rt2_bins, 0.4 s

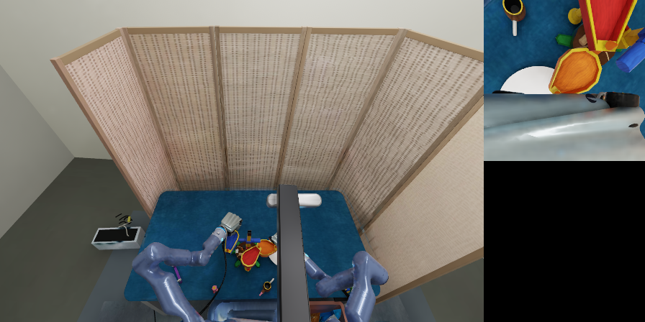R 406 -86 203, 8 24 -97, 60 76 24, 15, tips -31 88 127, -30 126 130, -28 83 92, -42 84 79, -72 97 93. L 448 133 249, -10 -25 -96, 87 -49 4, 5, tips 14 89 119, 12 118 120, 15 85 84, 29 85 71, 58 99 87. Camera -56 73 1302, 70 4 -72, 5 -100 0

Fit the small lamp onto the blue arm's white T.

0 128 128 128 128 128 128 205 128 128 128 128 128 128 128 128 128 128 128 128 128 128 128 128 128 123 128 127 128 255 128 128 128 128 128 128 128 128 128 128 128 128 128 128 128
